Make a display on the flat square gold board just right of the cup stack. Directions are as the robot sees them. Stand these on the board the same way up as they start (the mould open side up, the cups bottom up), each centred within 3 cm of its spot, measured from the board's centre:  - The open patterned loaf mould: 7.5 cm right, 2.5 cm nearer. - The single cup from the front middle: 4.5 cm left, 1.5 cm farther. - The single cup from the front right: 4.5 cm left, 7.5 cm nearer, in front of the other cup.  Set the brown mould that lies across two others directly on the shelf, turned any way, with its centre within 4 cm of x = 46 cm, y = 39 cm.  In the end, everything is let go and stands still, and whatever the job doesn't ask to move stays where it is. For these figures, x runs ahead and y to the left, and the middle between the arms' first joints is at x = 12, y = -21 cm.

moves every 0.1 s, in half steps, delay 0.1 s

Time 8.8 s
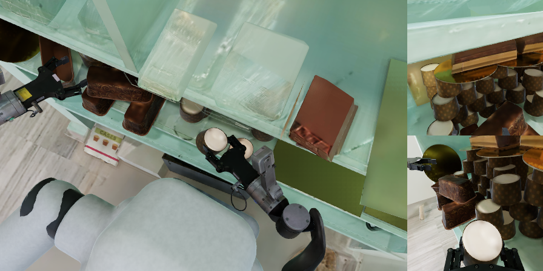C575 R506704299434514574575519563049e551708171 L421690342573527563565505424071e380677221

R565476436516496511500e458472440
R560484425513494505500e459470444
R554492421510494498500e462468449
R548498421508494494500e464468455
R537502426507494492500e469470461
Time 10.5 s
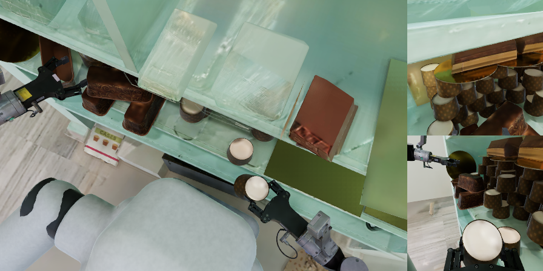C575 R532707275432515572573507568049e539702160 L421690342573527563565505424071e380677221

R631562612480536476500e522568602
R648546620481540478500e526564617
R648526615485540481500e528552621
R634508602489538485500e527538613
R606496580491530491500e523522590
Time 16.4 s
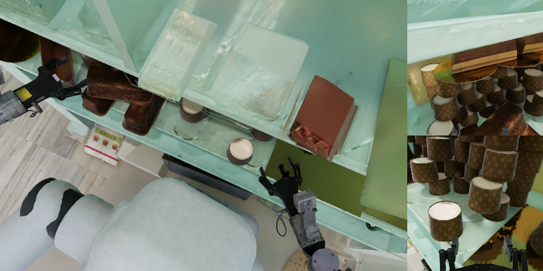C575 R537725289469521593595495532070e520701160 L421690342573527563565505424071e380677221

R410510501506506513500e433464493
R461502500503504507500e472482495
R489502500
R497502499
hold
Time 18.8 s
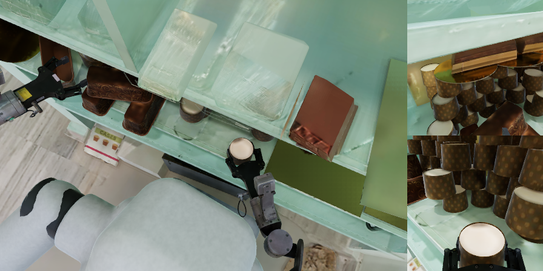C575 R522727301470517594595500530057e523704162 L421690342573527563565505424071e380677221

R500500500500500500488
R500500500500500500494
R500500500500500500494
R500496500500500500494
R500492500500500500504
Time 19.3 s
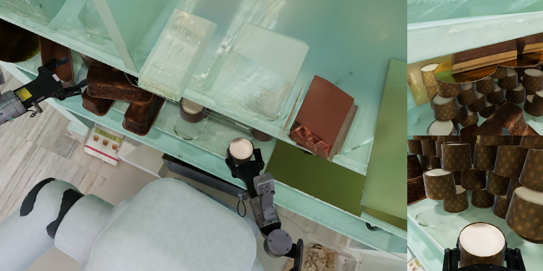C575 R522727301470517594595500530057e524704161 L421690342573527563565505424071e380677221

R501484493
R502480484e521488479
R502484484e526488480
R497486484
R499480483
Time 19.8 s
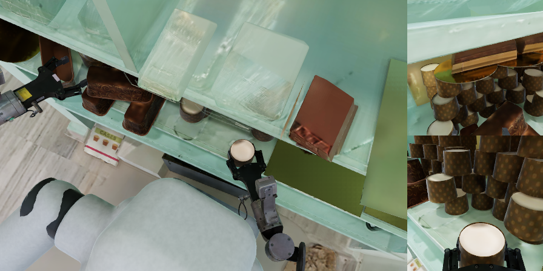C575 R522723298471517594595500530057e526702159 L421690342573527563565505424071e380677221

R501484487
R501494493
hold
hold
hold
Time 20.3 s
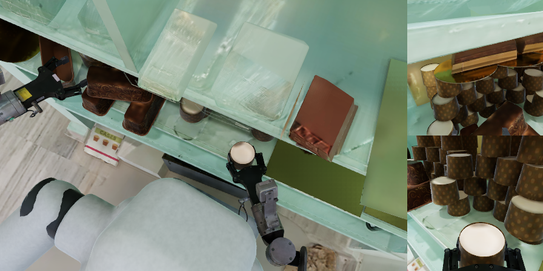C575 R522721297470517594595500530057e527699155 L421690342573527563565505424071e380677221

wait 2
R516498486e508492490
R550484456503494503500e524474470
R573468432508490503500e535460456
R564472443506494499500e529464463
R530488473e514480483
R506498495
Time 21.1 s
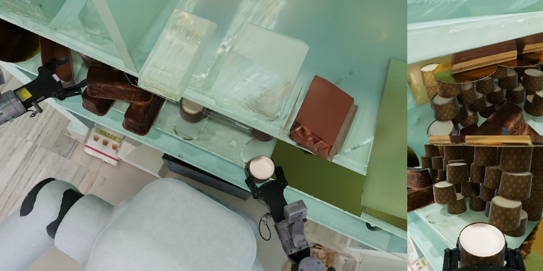C575 R534715286465512593594501535057e532694150 L421690342573527563565505424071e380677221

hold
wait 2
R536514506497504497500e509510509
R620534518493516494500e527534530
R690534527493526494500e539550548
R670516522496522495500e536542545
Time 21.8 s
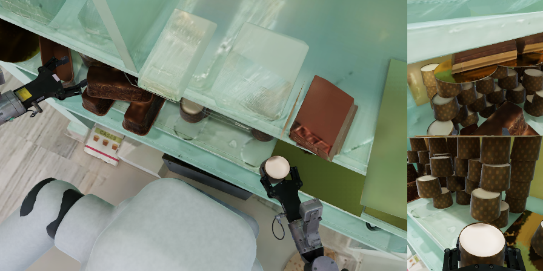C575 R554720288474517595597501526057e535697153 L421690342573527563565505424071e380677221

R586500512499512498500e520522524
R524498505
hold
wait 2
R503512501
R502524499
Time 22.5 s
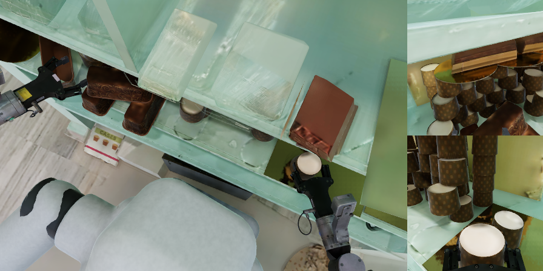C575 R565720290479517596598500521057e539701157 L421690342573527563565505424071e380677221

R500530500499498498500
R498522501
R498512501
R498510501
R498506501500500500515
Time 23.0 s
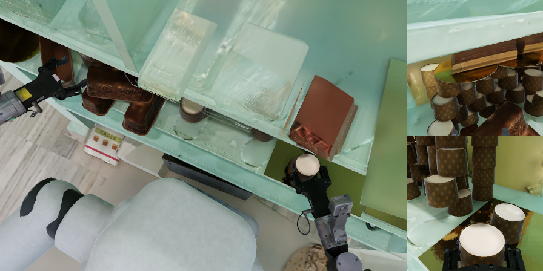C575 R565725290479518596598500521057e539702158 L421690342573527563565505424071e380677221

R498502501500500500515
R498500501502500499511
hold
hold
hold
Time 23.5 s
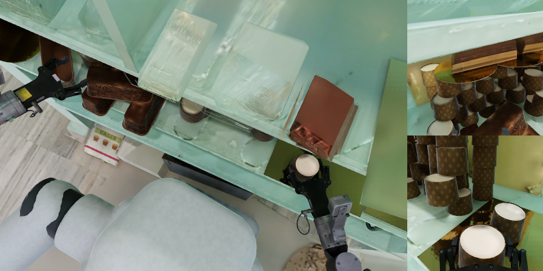C575 R565725290479517596598499522070e539702158 L421690342573527563565505424071e380677221

hold
R501492493
R502482486
R503478483
R503478481
R503476481
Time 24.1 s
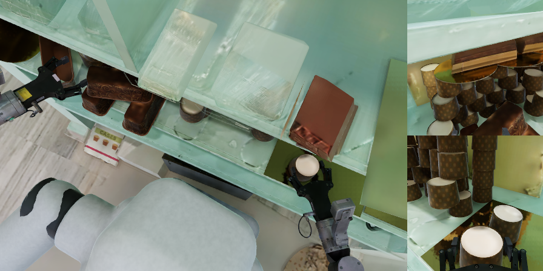C575 R566722287479517596598499521070e538700156 L421690342573527563565505424071e380677221

R503478481
R503478481
R503476481
R502478484
R500490491
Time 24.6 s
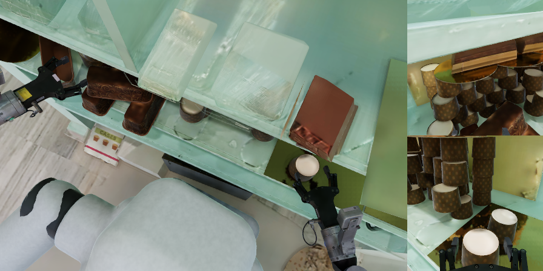C575 R567716283479517596598499521070e537697153 L421690342573527563565505424071e380677221

R500498496
R499498498
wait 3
R508498494498502501500e498500501
R531500482498506501500e487502501
R561500464499510498500e474504505
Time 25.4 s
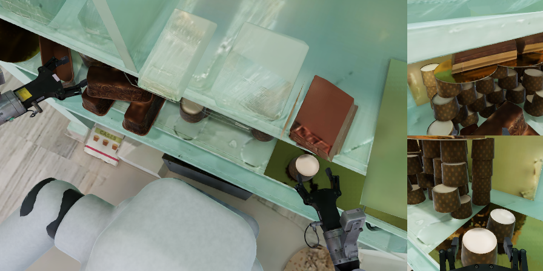C575 R569715281480518596598499520070e535697153 L421690342573527563565505424071e380677221

R586504442497516497500e464506507
R602502419495522498500e453506508
R604502399493526499500e446504511
R598502381494528501500e444502512
R584502370494528501500e445502514
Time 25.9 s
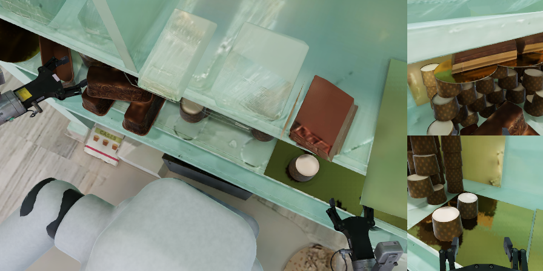C575 R591715260497522598600499504070e525698155 L421690342573527563565505424071e380677221

R567502371494526501500e449500514
R547500385495522502500e456498513
R531498407497518503500e467498510
R518498442499512503500e477498508
R506502475e491500504
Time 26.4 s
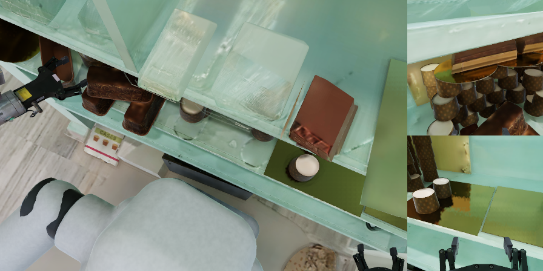C575 R602715235512526596599500487070e516698157 L421690342573527563565505424071e380677221

R502502495
hold
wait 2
L494506501501502502500e494494505
L475520507500508509500e477476517
L453540512498514521500e455452538
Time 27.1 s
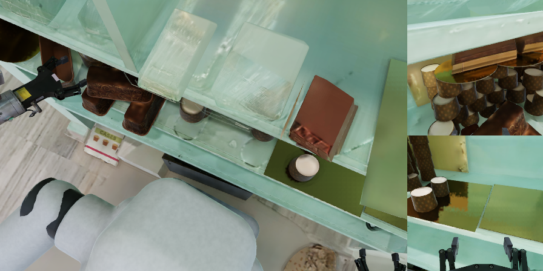C575 R602715234513526596599500487070e515698158 L419691342574528562563507422071e378673224

L432554515500522529500e444432556
L421564516497528532500e443422574
L417570515494530536500e449422586
L423568510495532537500e460428591
L433560508495530533500e473440587
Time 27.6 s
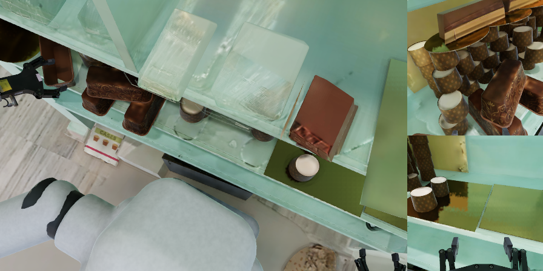C575 R602715234513526596599500487070e515698158 L401706346576550542537521409071e367659239

L447548504494526525500e483456574
L466532502497516517500e491474548
L483514501499506507500e498488521
L496504500
hold
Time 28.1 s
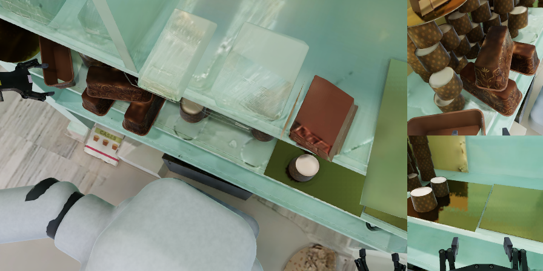C575 R602715234513526596599500487070e515698158 L393713346574560532523522405071e363651251

hold
hold
L503512501498500501464
L506524504498500501464
L505522502500500500475e504532498
L505520502500500500493e504544494
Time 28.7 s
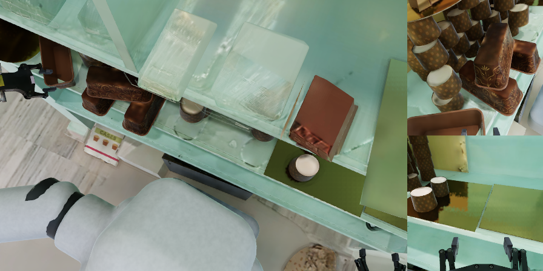C575 R602715234513526596599500487070e515698158 L394717346573561530522521405036e363652252

L508518507
L507520506
L504520505
L504518505e504520500
L504516505e504522498
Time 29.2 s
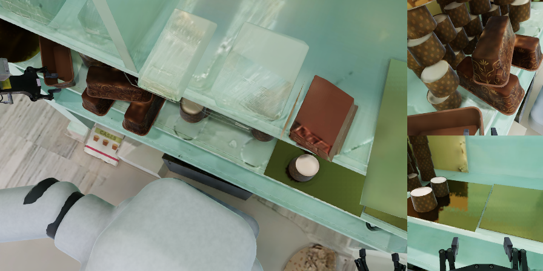C575 R602715234513526596599500487070e515698158 L396721347573561531522522405036e364658252

L504512505
L503508501500498500464
L501502502500498500464
L500500500500500500477
hold
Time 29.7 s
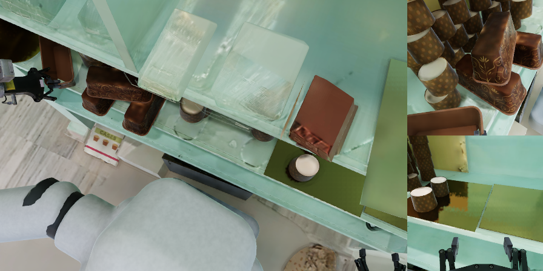C575 R602715234513526596599500487070e515698158 L396723348573560531523522405003e364660252

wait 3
L501496502
L501492502
L504482498
L508474494
L507472492
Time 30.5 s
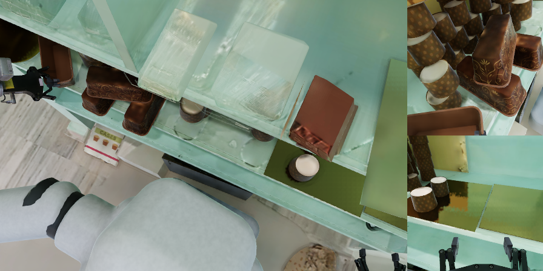C575 R602715234513526596599500487070e515698158 L397720347573560531523522405003e364660252

L507474490
L504484494
L501494497
hold
hold
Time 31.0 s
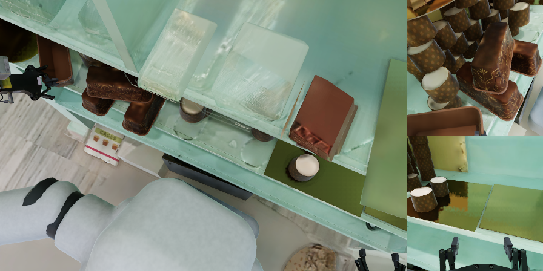C575 R602715234513526596599500487070e515698158 L398717346573560531523522405003e365658246

L508482488506500495498e503498481
L522438457519506485498e509490441
L532390424536510477498e519478401
L534364406546510480498e532464380
L531372407543510487498e538458389
L521414436529506496498e529468428
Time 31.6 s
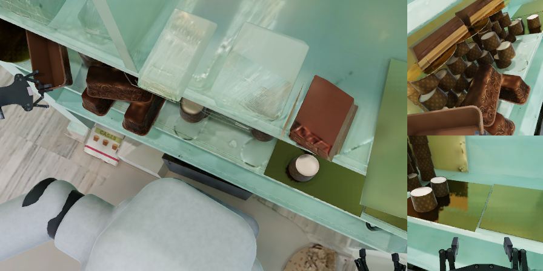C575 R602715234513526596599500487070e515698158 L406690329584536540521547414003e369654230

L510466474511502500498e515484469
L502492495
hold
hold
hold
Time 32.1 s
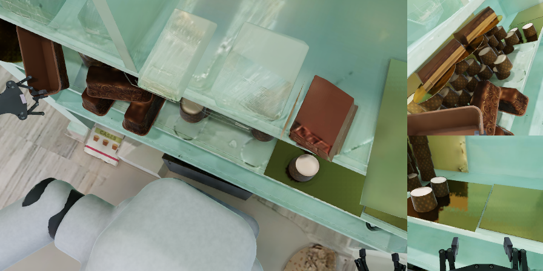C575 R602715234513526596599500487070e515698158 L407686325585534541520551416003e372651223

L517508490499506498498e500502500
L566526462497522493498e499504503
L629542420493540485498e498508505
L671540382491554480498e498512505
L683520352492562473498e498514505
L674492336496562467498e497514508
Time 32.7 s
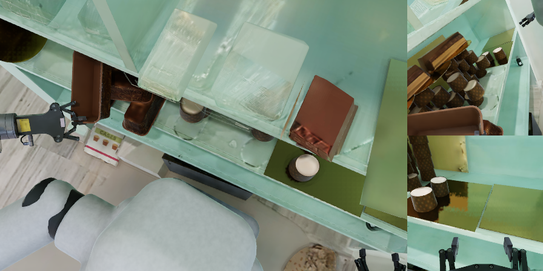C575 R602715234513526596599500487070e515698158 L438693303597523506494545411003e371653224

L644468343499554463498e498512505
L605458372499542468498e500510504
L562468419499526478498e499508503
L526484466500510491498e501504502
L507496492
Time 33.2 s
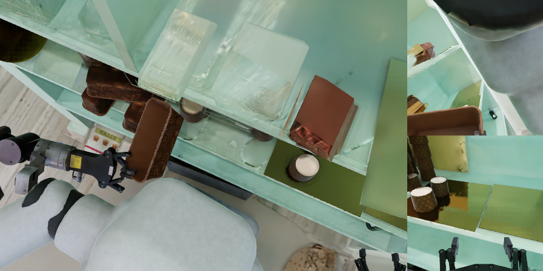C575 R602715234513526596599500487070e515698158 L461686276597502475477548415003e371655225

hold
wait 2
L502500499e500504500
L508504499497500499498e502514499
L520512500493500499498e504530500
L530518499490500498498e508546499
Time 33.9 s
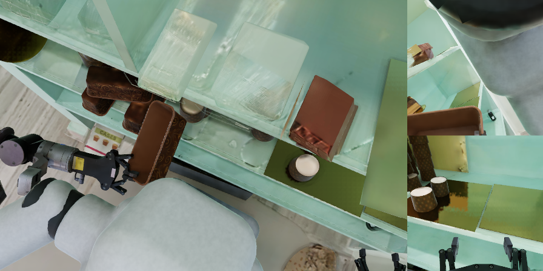C575 R602715234513526596599500487070e515698158 L463688276597501475477545414003e372658225

L541520499488500497498e513558501
L552522499485500496498e517568503
L565524497483502497498e521578508
L576524494483506497498e527586516
L588520491486508498498e533592525
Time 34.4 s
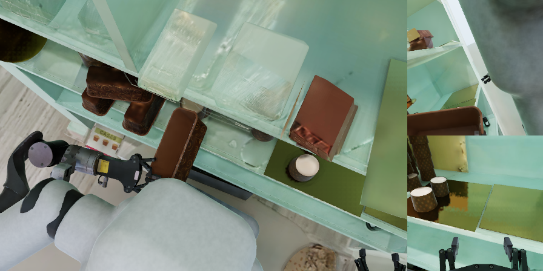C575 R602715234513526596599500487070e515698158 L477696275596498473475533409003e376675227

L598516489488510499498e540594530
L605510484491512500498e546594539
L610506477494516501498e551592550
L611502470497518503498e555586559
L610498466502518505498e559578563
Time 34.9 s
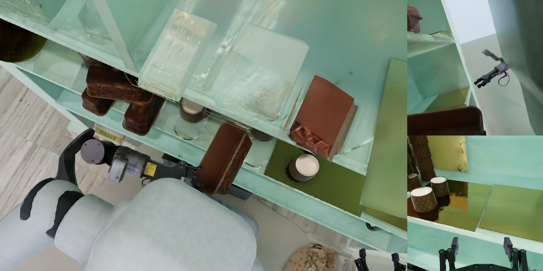C575 R602715234513526596599500487070e515698158 L503701269593500462463523410003e388696237

L604494464508516507498e561570567
L598492460512516508498e562560571
L589492458515516509498e561550573
L579492460518514510498e561540571
L568496465519510509498e556530567
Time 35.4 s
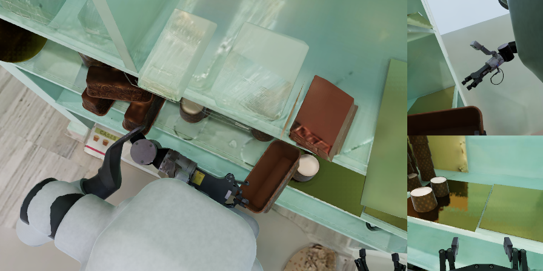C575 R602715234513526596599500487070e515698158 L527702260586514452450527418003e402711253

L558496467520508506498e549522561
L544498471520508506498e543516553
L534498478518506505498e536510545
L524498485512502503498e526506532
L514498492507502501498e515502519
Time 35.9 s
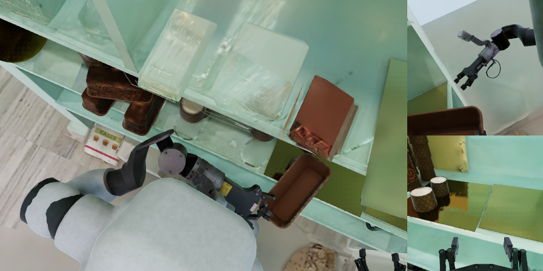C575 R602715234513526596599500487070e515698158 L538702254583527451444536425003e412715265

L506496495e508502507
hold
hold
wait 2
L511500504498498501498e508502503
L540498515490492502498e530506513
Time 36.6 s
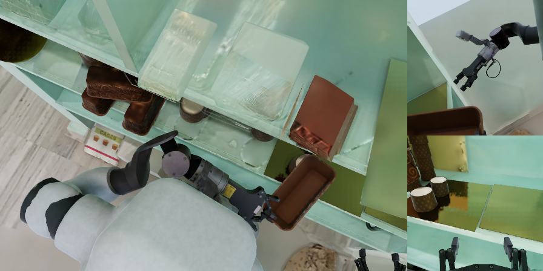C575 R602715234513526596599500487070e515698158 L539702254583528451444537426003e417716269

L580496528482484504498e561510529
L611500533480480509498e590510545
L629510530483478516498e613502557
L640520523490478522498e626488562
L636530514499480527498e632474564
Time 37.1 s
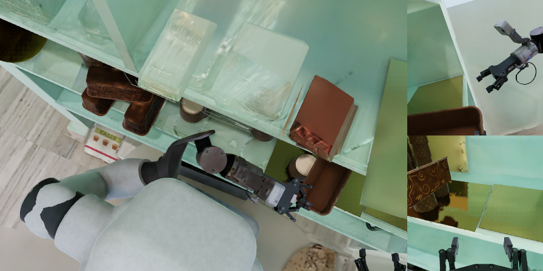C575 R602715234513526596599500487070e515698158 L567705262588531463457517411003e437715278

L619538510509482531498e628460561
L597542511518484531498e617450551
L575540515524486529498e599448539
L550530515523488522498e576454527
L527514512516494512498e545470517
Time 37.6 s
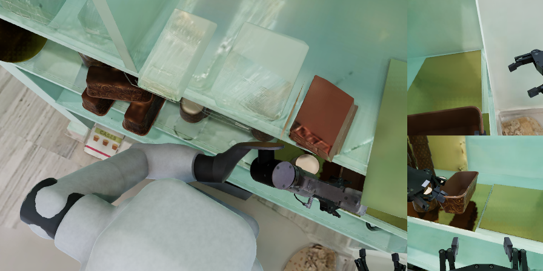C575 R602715234513526596599500487070e515698158 L590715265580557483467520408003e462707289

L511504506507498506498e519486507
L503502503
hold
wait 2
L500512500
L500522500
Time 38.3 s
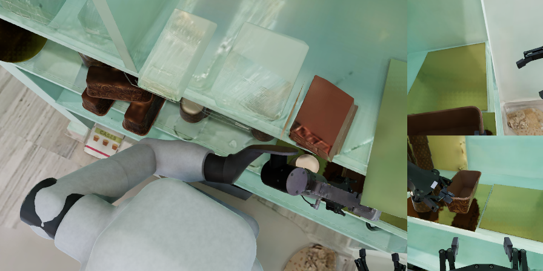C575 R602715234513526596599500487070e515698158 L591716266579559486467522408003e466704290

L498530501
L499524503
L498518501e493496514
L498512501e495492518
L498506505502500499529
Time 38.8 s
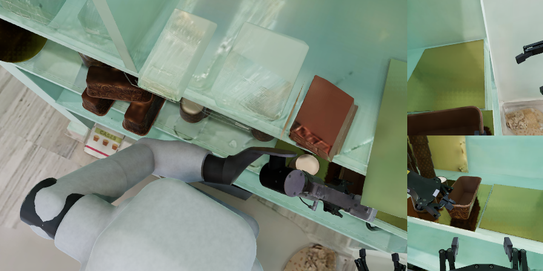C575 R602715234513526596599500487070e515698158 L591721265579560485467521408003e465704291

L500502504502500499529
L501502502500500500523
L501500502500500500507
hold
hold
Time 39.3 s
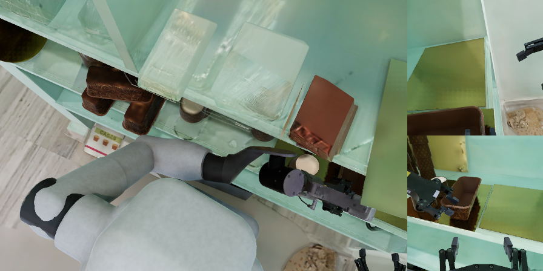C575 R602715234513526596599500487070e515698158 L591722266579560486467522408031e465704292

hold
hold
L495488498500500500539
L489478496500500500539
L488470497499500498527
L491480500499500498509
